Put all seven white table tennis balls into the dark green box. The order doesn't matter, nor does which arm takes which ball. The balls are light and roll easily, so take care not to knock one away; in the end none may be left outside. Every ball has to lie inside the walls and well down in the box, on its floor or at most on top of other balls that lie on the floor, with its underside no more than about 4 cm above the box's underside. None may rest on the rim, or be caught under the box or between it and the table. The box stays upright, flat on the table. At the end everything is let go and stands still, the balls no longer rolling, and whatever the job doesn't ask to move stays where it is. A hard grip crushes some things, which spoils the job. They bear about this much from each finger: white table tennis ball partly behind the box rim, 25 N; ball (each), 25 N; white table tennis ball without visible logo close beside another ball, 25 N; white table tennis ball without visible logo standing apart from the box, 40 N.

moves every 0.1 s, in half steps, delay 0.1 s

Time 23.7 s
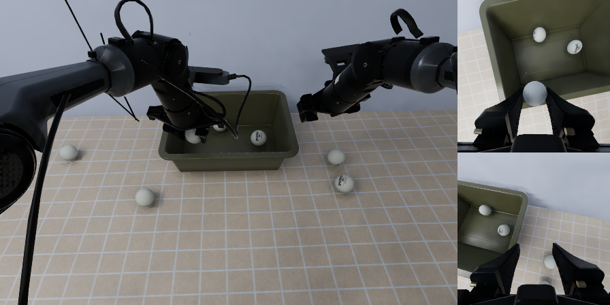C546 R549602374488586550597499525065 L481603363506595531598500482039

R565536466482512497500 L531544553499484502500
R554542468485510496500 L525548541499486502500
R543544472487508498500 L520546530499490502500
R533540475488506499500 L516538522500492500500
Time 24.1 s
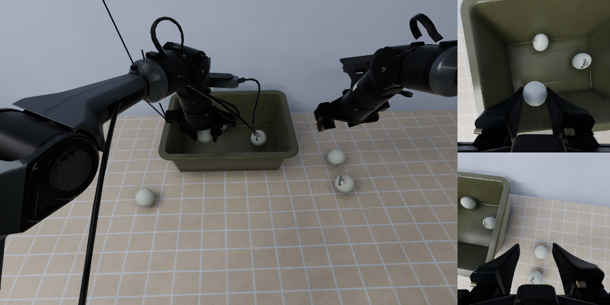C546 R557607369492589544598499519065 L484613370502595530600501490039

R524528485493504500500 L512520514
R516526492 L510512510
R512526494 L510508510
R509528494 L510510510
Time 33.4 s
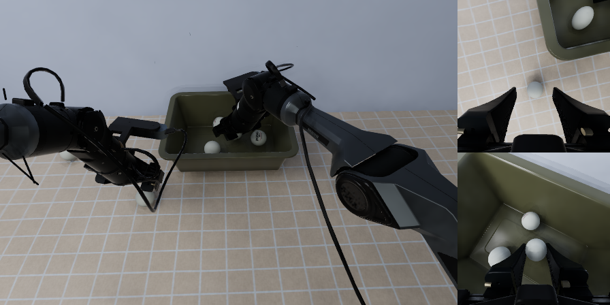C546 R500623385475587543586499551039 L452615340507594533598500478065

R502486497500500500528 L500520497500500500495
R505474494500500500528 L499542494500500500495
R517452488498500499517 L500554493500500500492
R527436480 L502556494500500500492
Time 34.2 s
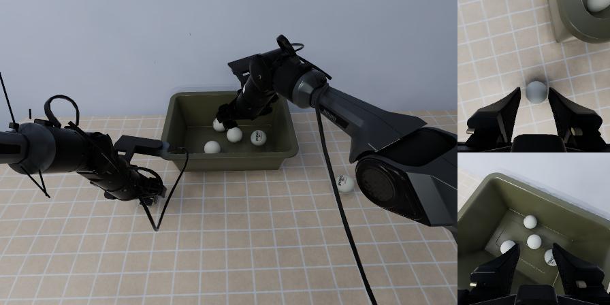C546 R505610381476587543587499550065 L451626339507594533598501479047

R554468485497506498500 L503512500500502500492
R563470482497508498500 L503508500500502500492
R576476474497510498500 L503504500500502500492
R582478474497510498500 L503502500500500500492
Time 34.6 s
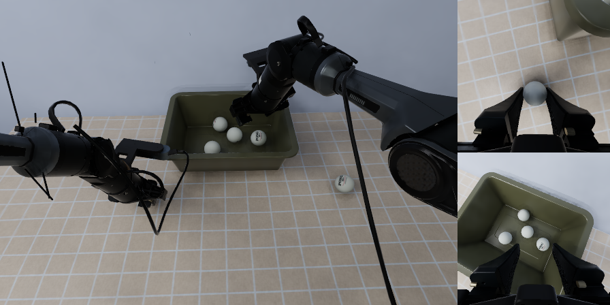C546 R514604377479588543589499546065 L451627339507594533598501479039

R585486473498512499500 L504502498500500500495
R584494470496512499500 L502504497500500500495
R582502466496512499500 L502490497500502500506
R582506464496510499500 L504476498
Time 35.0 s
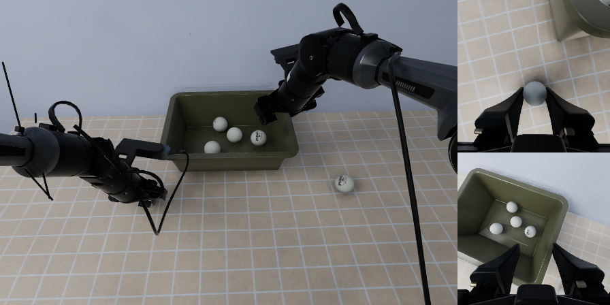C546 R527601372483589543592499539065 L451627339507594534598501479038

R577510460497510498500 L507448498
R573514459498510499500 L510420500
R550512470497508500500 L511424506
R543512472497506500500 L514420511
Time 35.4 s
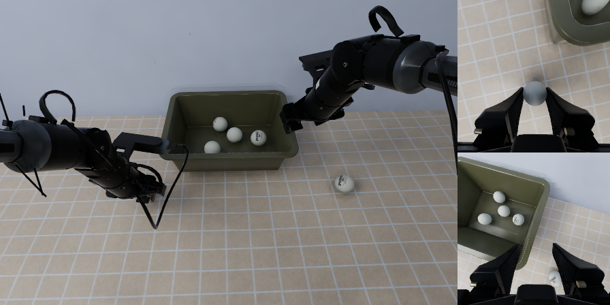C546 R539602366486589543594499534065 L452619338507594533598500478038

R543512472497506500500 L519416514
R541514471497506500500 L520414517
R543516469497506500500 L528414526
R541518468497506500500 L535418533
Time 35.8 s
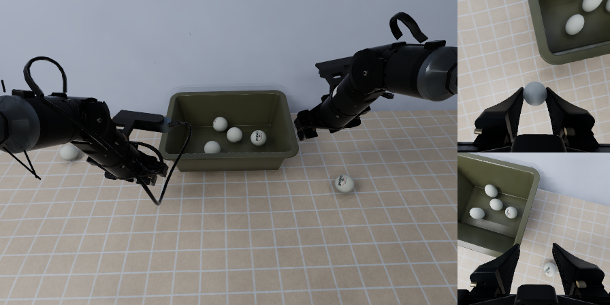C546 R545603361488590542595498531065 L455609341507594533598500478038

R532516474 L529436529
R529516474497504500500 L535450533
R530518473497504500500 L540462540
R531520471497506500500 L553468549499498502500
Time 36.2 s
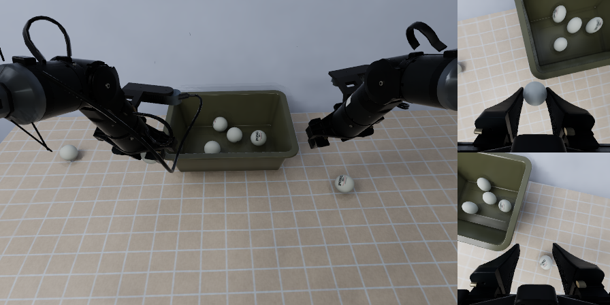C546 R550605357489590542596498528065 L461600348508594534598500478039

R531520471497506500500 L558474553
R527520473 L561486553502496501500
R523518475497504500500 L562494551
R521518478 L563502549
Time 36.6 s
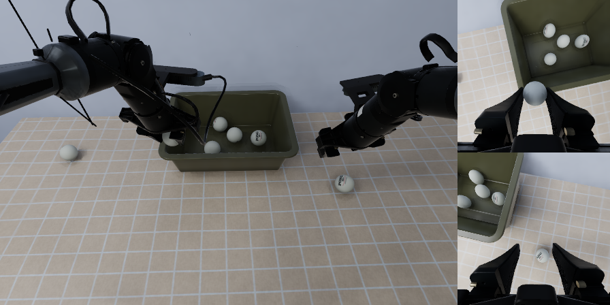C546 R554607352490590542597498526065 L472598357507594534598500479039

R519518482497504500500 L564506548502496501500
R516518482 L565512543
R515518484 L566516542502494501500
R514516485 L566520539
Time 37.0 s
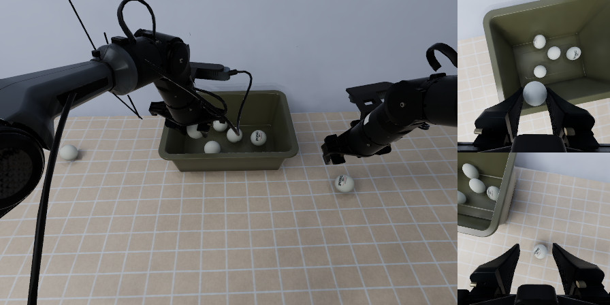C546 R556609350491591541597498525065 L483602365507594535598500480039

R514516485499504502500 L564524535
R514518485 L562530531503496502500
R512520487 L560534527504496501500
R510516490 L540520517
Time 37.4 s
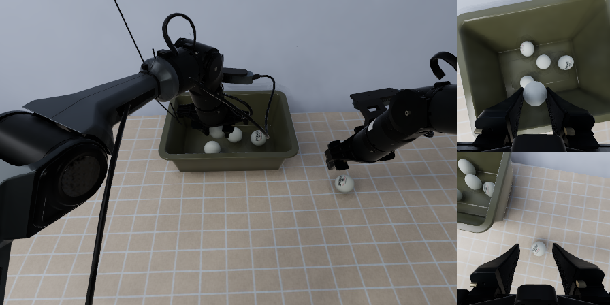C546 R558611348491591542597498523065 L493609371506593535598500482039

R509514492 L531520515
R507514490 L527520517
R507516490 L528520519504496501500
R506512492 L522512514
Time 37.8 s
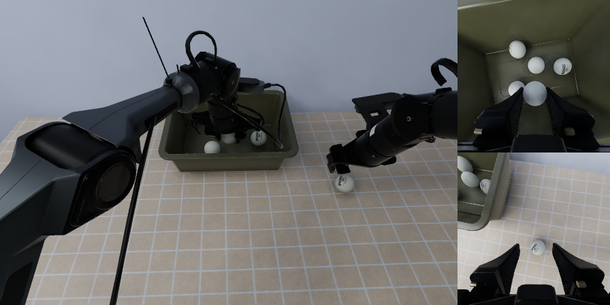C546 R558613347491590542597499523065 L498616373506593535599501483039

R505512494 L516508512
R505512494497502500500 L510504510
R505512494 L507504510
R505512494 L507504510
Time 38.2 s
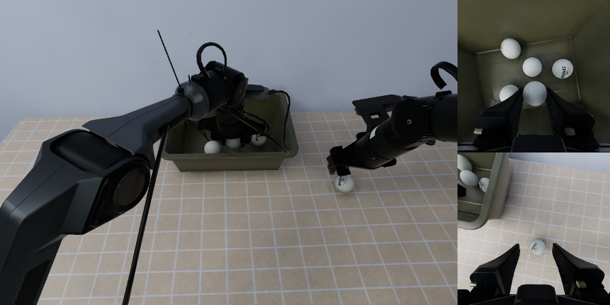C546 R559613347491590542597499523065 L500620374505594535599501484039

R505514494 L509502512
R505514494 L512500511507500498500
R505514494 L512498511507500498500
R505516494 L512498511507500498500
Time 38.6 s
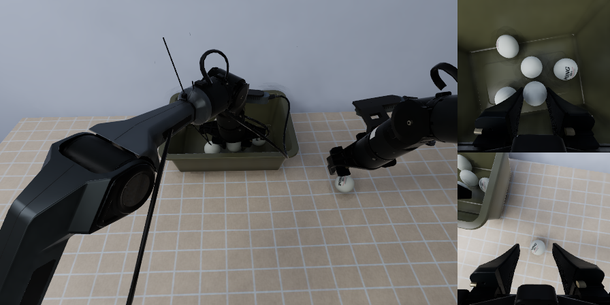C546 R559613347491590542597499523065 L500622374505593536599501484039

R505516494 L507496508
R505514494 L505492506
R504512495 L504488505
R504510495 L504486505
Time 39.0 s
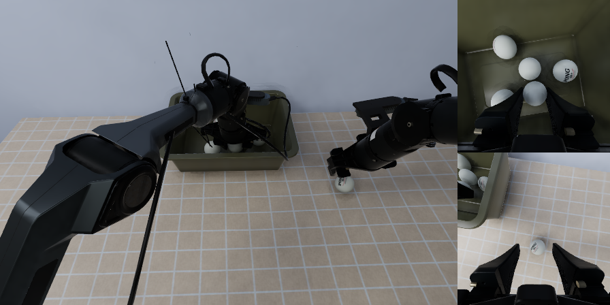C546 R559614347491590542597499523065 L501624375505593536599501484039

R502508497 L504486505
R502506497 L504486505
L504488505
L504488505
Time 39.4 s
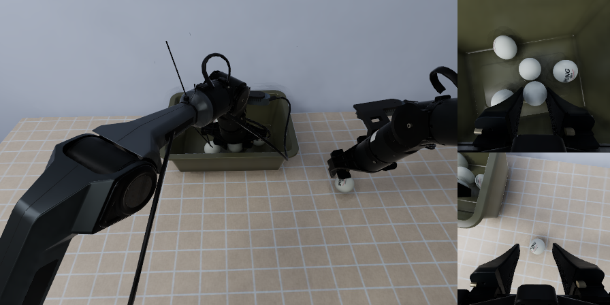C546 R559615346491591541598499522065 L501624375505593536599501484039

L505488504
L503492502
L502494501
hold
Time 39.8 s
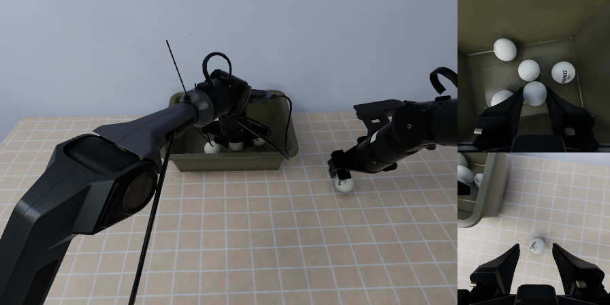C546 R559615346491591541597499522065 L501623375505593537599501484039

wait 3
R502520501500500500495 L498490499500500500527
R503540500500500500495 L498482496500500500527
R506554499500500500492 L494464495500500500517
R506558499500500500492 L489450492500498500500
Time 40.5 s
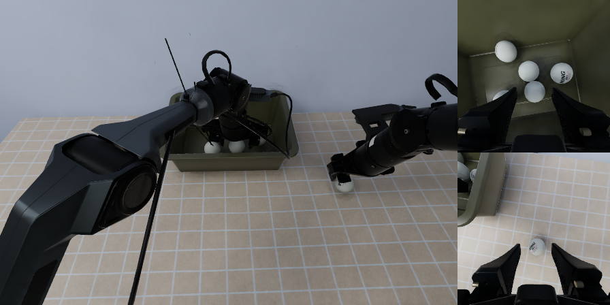C546 R560620346491591540597499522059 L502620376506592538599500484064

R504546501500500500492 L472440491500498500500
R502534501503500500492 L459434495501496498500
R500518503503500500492 L445446497500496500500
R499510502502500501492 L434462501496494502500
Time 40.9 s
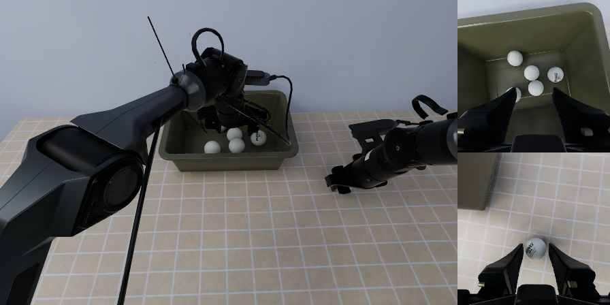C546 R561627345492591541597499522048 L498608376507590542599499485065

R499504502500500500492 L429478502495494504500
R499502502500500500492 L430486500493492502500
R499500502500500500492 L430492500494492501500
R499500502500500500492 L429494502494494501500
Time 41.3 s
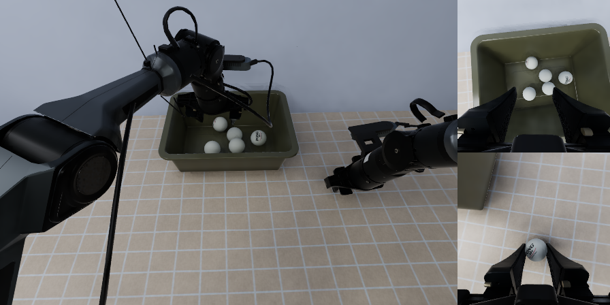C546 R560628346491591541597499522039 L488603378505590543599500490065

R498486503500500500495 L428498504494494501500
R497474508500500500495 L428500506496494499500
R492446514502498501506 L431502506497494500500
R486420522 L434502506497494500500
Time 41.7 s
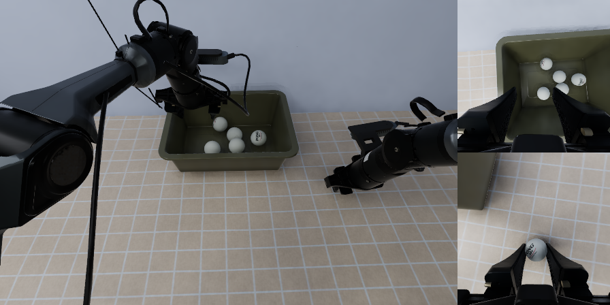C546 R560626346491591540597500522039 L477601379503591542600500494065

R486428519 L452504504
R479428522504496501500 L456506502498496499500
R471428523507494500500 L456506502497496498500
R469430525507494500500 L456508502
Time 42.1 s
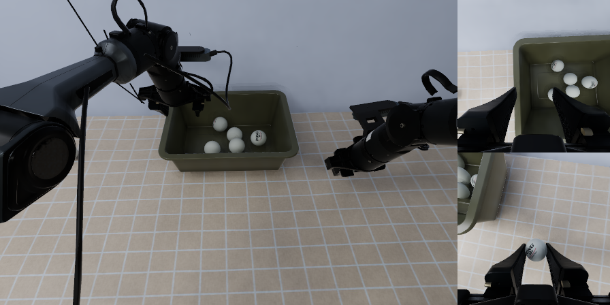C546 R558616350490590542597500523039 L469600380501591542600500496065

R459430532509492502500 L446508502498494499500
R451432536509490502500 L439508502497494500500
R464450525507492500500 L454508501
R457460528507492500500 L452508501498496499500
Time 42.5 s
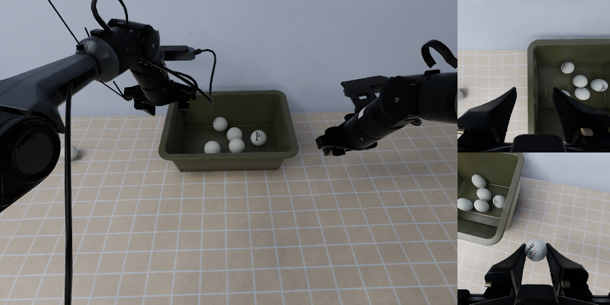C546 R551605356487588547596500528039 L460600382499591542600501500065

R449468532507490500500 L446510499497494498500
R436470540510488503500 L436512500497494498500
R429472542513488502500 L428512499498492499500
R423480540512488504500 L430514498498492499500
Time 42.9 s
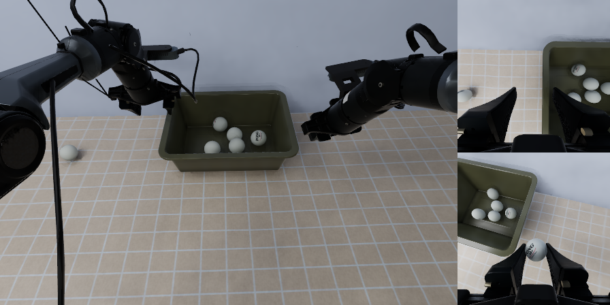C546 R543602362483585550594499533039 L451601382498591542600500503065

R421482543512488504500 L431514499498492499500
R418486544514488505500 L431514496498492499500
R416490542516488505500 L430514493498492499500
R416494540516488505500 L430514493498492499500
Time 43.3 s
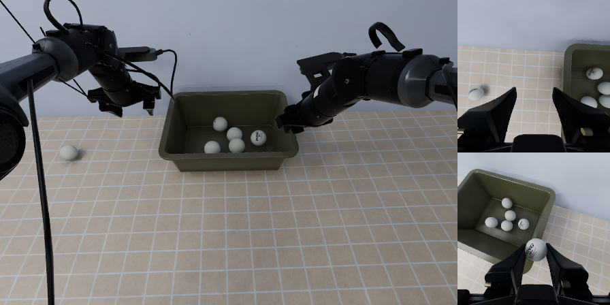C546 R530602369478582553592499540039 L440602382496591542600501508065

R415496537515486506500 L432514492498492499500
R413496533515486506500 L432514492498492499500
R412498532515488506500 L431514489498492499500
R410500530514488508500 L432516487498492499500
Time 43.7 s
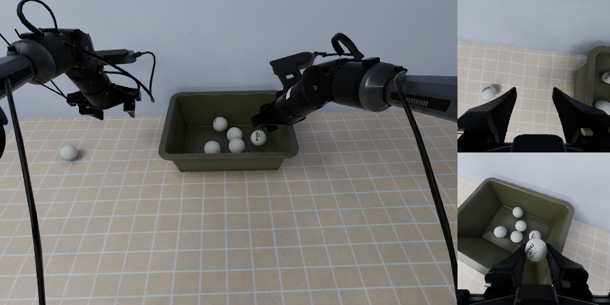C546 R517604374472578556589498546039 L429603381494591542599501513065

R410500528514488508500 L432516484498492499500
R412502524514488508500 L432518484498492499500
R411504523514488508500 L432518484500492497500
R412506522514488508500 L433520483500492497500
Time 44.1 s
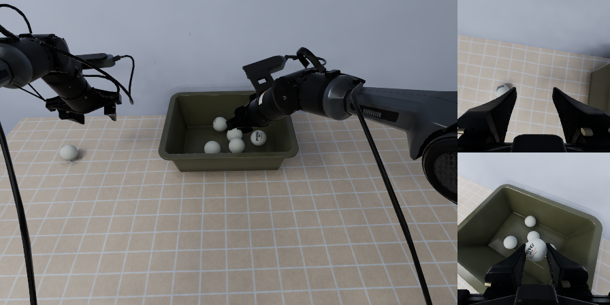C546 R503608378466574558585498552039 L418604380491591541598501517065

R413510520513488510500 L434520481500492497500
R414514518513490510500 L436522480498492499500
R414516518513490510500 L436522480498492499500
R439504512510494507500 L456518485
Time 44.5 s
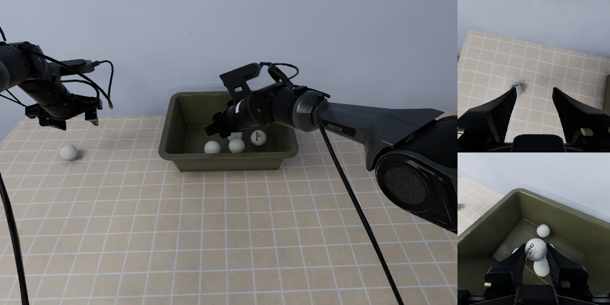C546 R490613381460569560582498557039 L407607377490591541598501522065

R447506511508494506500 L461520486500494497500
R453506513508496506500 L465524487
R452506514508496506500 L464526485498494499500
R464502508506496505500 L472522487
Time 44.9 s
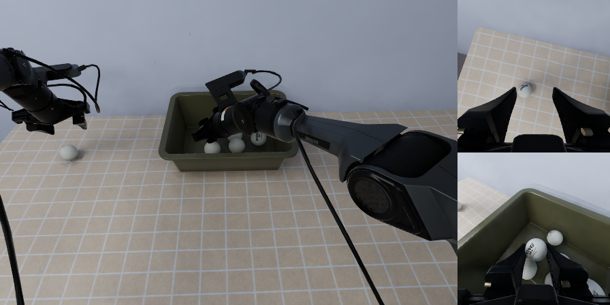C546 R483618383457567560581499559039 L401608376488590542597501524065

R472502507505496504500 L480526490
R477500508505498504500 L484528491
R477498511506498505500 L484532491
R477498508505498504500 L486534489
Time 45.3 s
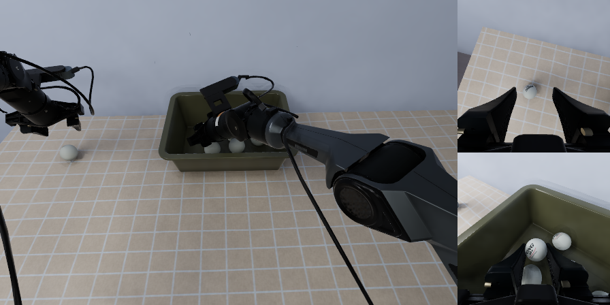C546 R481621384456567560580499560039 L398608376487590542597502525065

R478496506505498504500 L487536490495498496500
R479494504 L489536492495496496500
R481496506 L489536492495496496500
R481496506 L490534490495498496500
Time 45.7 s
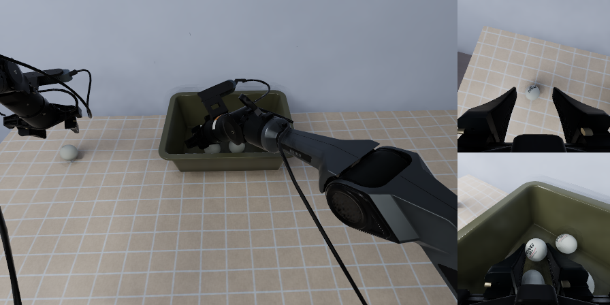C546 R479624385455566561580499560039 L397610376487590542597502526065

R485492504 L491532488
R490488500 L494528491
R491486498 L497526490
R492484497 L499524492
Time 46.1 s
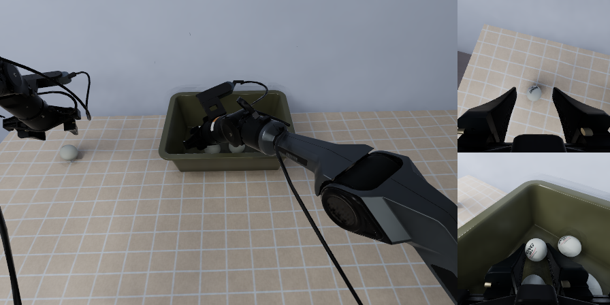C546 R478624386455565561580499560039 L396611376487590542597502526065

R492484497 L499524492
R492486497 L499524492
R494486498 L498520493
R496486499 L498512496
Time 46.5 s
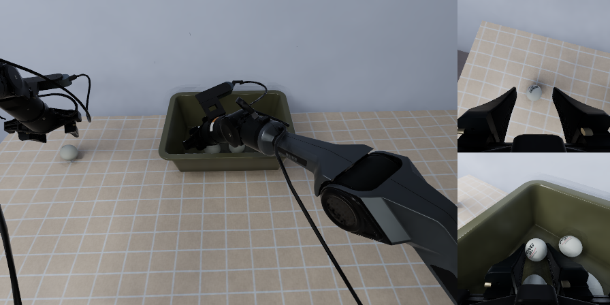C546 R477624385455565561580499560039 L396614375488591541596501526065

R497488500 L498504499
R499490502
R499492502
R499496502
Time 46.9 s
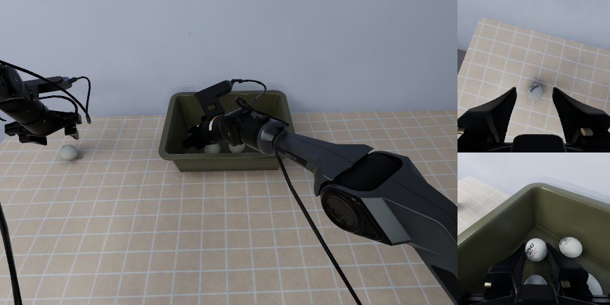C546 R477623385455565561580499560039 L396614375488591540596501527065

hold
hold
hold
hold
R504490495500500500527 L501522496500500500495
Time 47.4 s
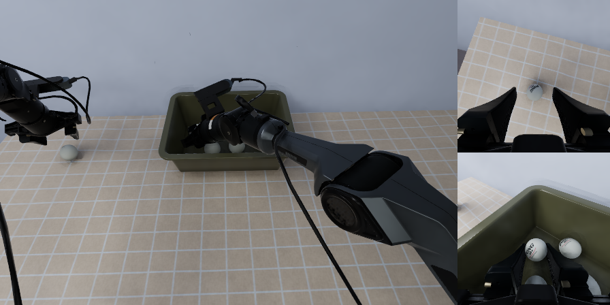C546 R477623385455565561580499560039 L396614375488591540596501527065

R507478490500500500527 L502542494500500500495
R518456479500500500517 L503556492500500500492
R524440471 L502558494500500500492
R521454478 L502538497502500501492
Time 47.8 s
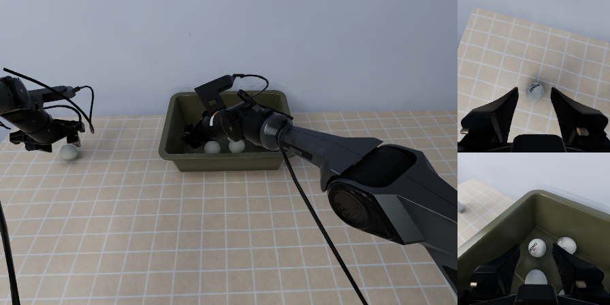C546 R479617382455566561580499560065 L396622373488591540596501527055

R525452476500500500500 L502526501502500501492
R534454468 L503518502503500500492
R533466472 L503514502502500501492
R537462470498502499500 L504512501500500500492
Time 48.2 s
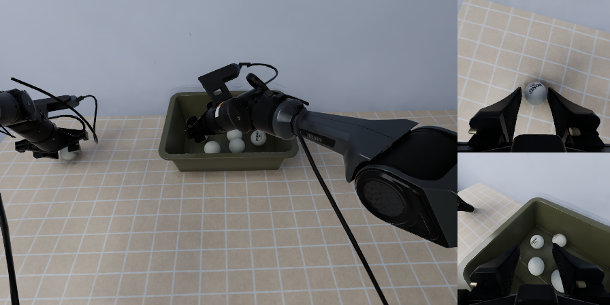C546 R483608377455566560579498561065 L396626373488591540596501527044

R543462465497502498500 L503508502500500500492
R554464458495504496500 L502506501500502500492
R559468454494504495500 L503504502500502500492
R564478450492504494500 L504504501500502500495
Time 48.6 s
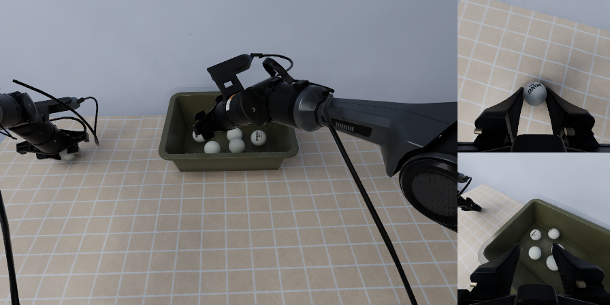C546 R489600370456567560580498560065 L396626373488591541596501527038

R567488447490504493500 L503504500500500500495
R569496444489504492500 L504492498500500500506
R570500442489504492500 L506478495
R569504441489504492500 L518452493
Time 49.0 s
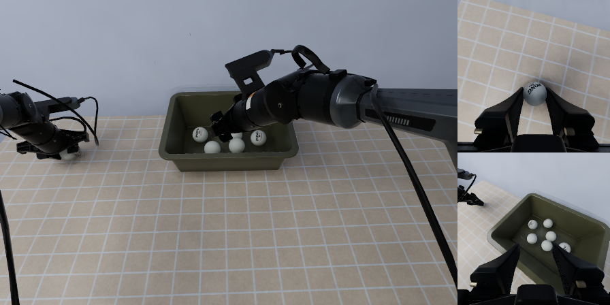C546 R500596361460571558581498558065 L396626373488591541596501527038

R567506443488504493500 L528426493499504502500
R548508459491504496500 L524432495
R544510461492502494500 L538430503502506504500
R545510456492502494500 L550428510504506505500
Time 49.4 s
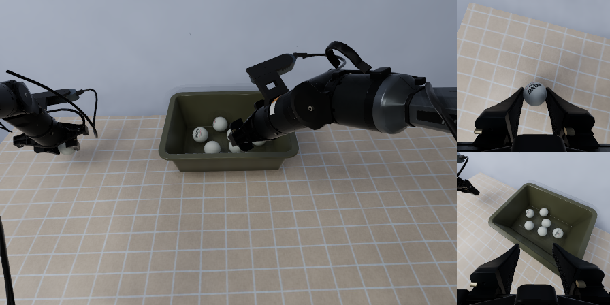C546 R508595353463574555582498557065 L399619372489591540597501526038

R539512464494502495500 L542438511504506505500
R538512466492502497500 L550438517506506505500
R539512464492502497500 L556442519506506505500
R540512460494502495500 L568442523508508506500
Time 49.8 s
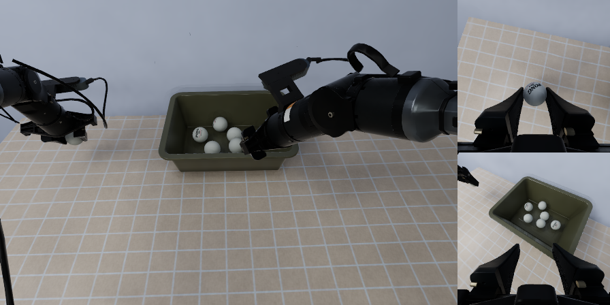C546 R513594347464576554582498557065 L407612374489590542597502523038

R540512460494502495500 L578442526507510508500
R535512463492502497500 L578448526507508508500
R533514465492504497500 L578452526508508506500
R530514470494502495500 L579456524511508506500
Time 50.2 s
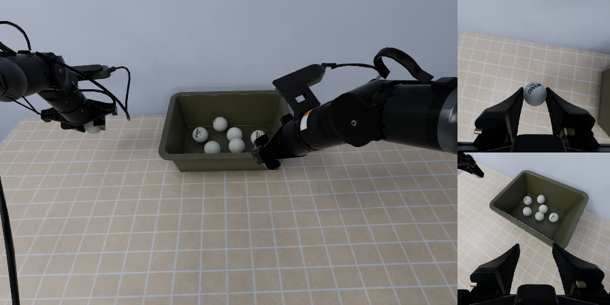C546 R518594342466578553583498556065 L420607378488589545598504517038

R527514473495502496500 L579460524511508506500
R525514476495502496500 L581462522511508506500
R524514478495502496500 L581462525511508506500
R522514481494502498500 L583468522512508504500
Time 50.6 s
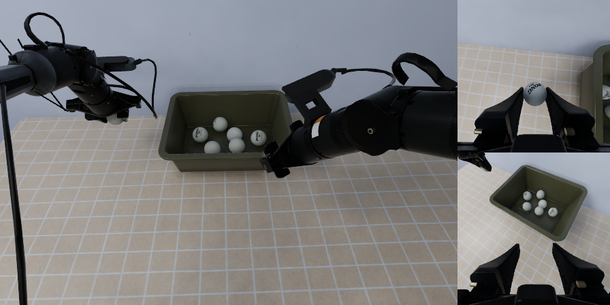C546 R521594338466579552583498556065 L434603382489586550599505512038

R522514481494502498500 L583474519510508503500
R522514481494502498500 L582480516510508503500
R520516480 L584480518510508503500
R519516482 L584480518512508501500
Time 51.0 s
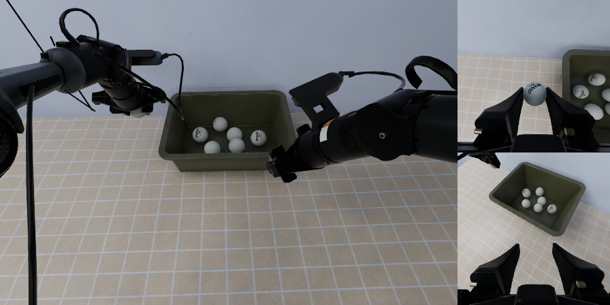C546 R523594335467579551583499556065 L447601384491584554600506507038

R519516482 L586478519512508501500
R519514482 L587480517512508501500
R518512483497502498500 L588480516513508500500
R518512483 L586484512513508500500
